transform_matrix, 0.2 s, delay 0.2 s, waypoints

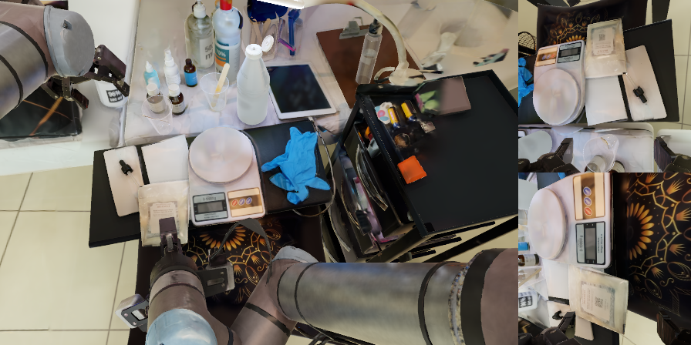R 293 121 84, 65 19 -74, -75 -4 -66, 87. L 559 230 213, 0 -34 -94, 1 94 -34, 87. Camera 73 -1 752, 49 -8 -87, -9 -100 4
right matrix: 0.157 -0.746 0.647 0.293 -0.980 -0.039 0.193 0.121 -0.119 -0.664 -0.738 0.084; gripper: 0.087
left matrix: -1.000 0.007 0.001 0.559 0.006 0.942 -0.336 0.230 -0.003 -0.336 -0.942 0.213; gripper: 0.087

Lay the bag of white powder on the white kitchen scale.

right matrix: 0.166 -0.744 0.647 0.289 -0.980 -0.050 0.194 0.123 -0.113 -0.666 -0.738 0.081
left matrix: -1.000 0.003 -0.003 0.559 0.004 0.940 -0.341 0.230 0.002 -0.341 -0.940 0.212
